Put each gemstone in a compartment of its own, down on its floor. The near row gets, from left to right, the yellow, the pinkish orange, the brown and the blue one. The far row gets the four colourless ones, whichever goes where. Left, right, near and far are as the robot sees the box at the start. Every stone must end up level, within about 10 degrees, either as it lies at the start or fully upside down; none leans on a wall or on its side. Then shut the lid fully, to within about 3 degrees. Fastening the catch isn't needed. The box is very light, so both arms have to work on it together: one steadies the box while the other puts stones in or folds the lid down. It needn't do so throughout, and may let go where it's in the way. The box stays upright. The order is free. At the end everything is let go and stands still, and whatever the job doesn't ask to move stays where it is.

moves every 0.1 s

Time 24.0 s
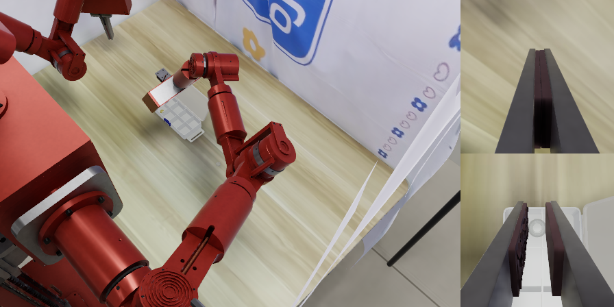C560 R458747437464585539573499569010e511683345 L417741488502600501600498490000e395714450

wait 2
R501501502
R502503505
R503504508
R503504509500501499500
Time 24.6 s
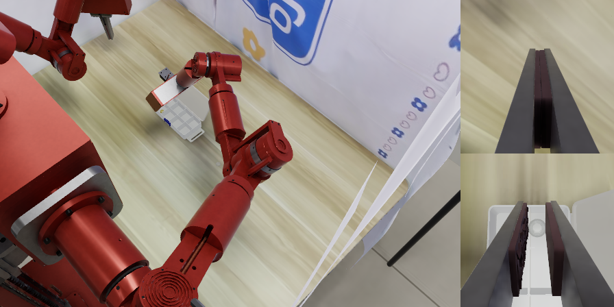C560 R460749439464585539573499568010e510683346 L417741488502600501600498490000e395714450

R502505506
R500504503
R500506502
R500508501
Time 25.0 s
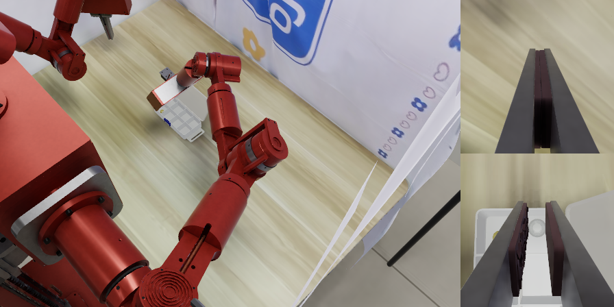C560 R460751441465585539573499568010e508683347 L417741488502600501600498490000e395714450

R500506500
R500503500
R500501500500500500505
R500500500500500500505
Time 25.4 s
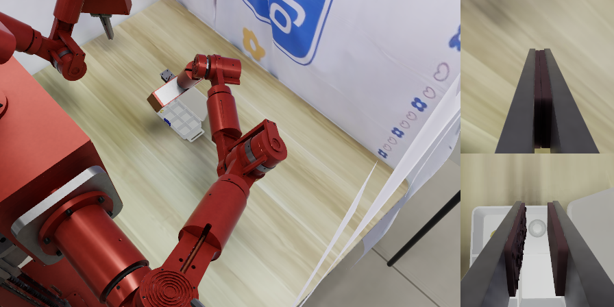C560 R460752441465585539573499568014e507684347 L417741488502600501600498490000e395714450

hold
hold
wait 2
R500497500
R500494500
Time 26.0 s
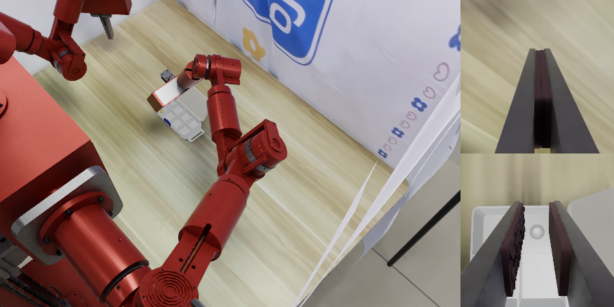C560 R460752441465585539573499568015e507683347 L417741488502600501600498490000e395714450

R500490500
R500487500
R500491500
R500491500
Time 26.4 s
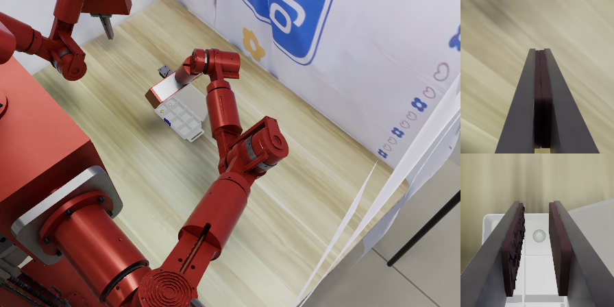C560 R459748441465585539573499568015e508681347 L417741488502600501600498490000e395714450

R501487500
R500490500
R500491500
R500487500
